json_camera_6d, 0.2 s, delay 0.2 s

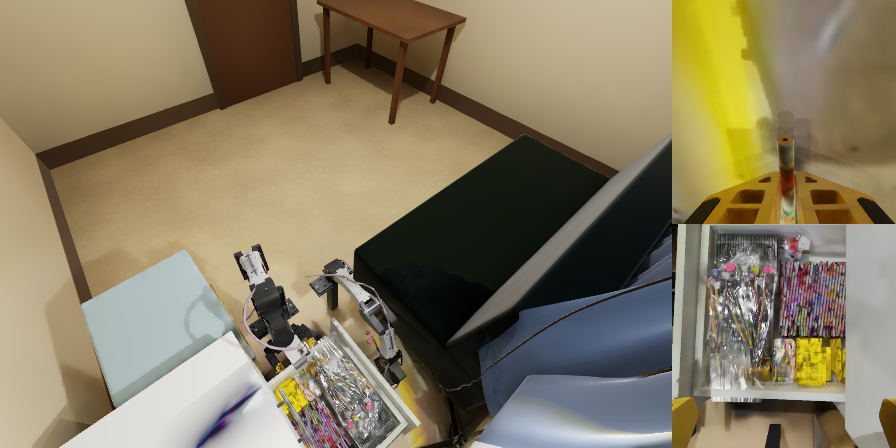R -124 408 967, 31 84 45, -77 50 -40, 94. L 243 679 1522, 11 47 88, -90 42 -12, 6. Camera 1636, 0 -63 -78
{"right": {"position": [-0.124, 0.408, 0.967], "rotation": [0.560, 0.218, -0.799, -0.768, 0.499, -0.402], "gripper": 0.094}, "left": {"position": [0.243, 0.679, 1.522], "rotation": [0.421, 0.776, -0.469, -0.901, 0.418, -0.115], "gripper": 0.006}}

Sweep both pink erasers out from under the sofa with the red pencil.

{"right": {"position": [-0.124, 0.408, 0.967], "rotation": [0.559, 0.217, -0.800, -0.768, 0.499, -0.401], "gripper": 0.094}, "left": {"position": [0.246, 0.681, 1.518], "rotation": [0.421, 0.770, -0.479, -0.900, 0.421, -0.114], "gripper": 0.000}}
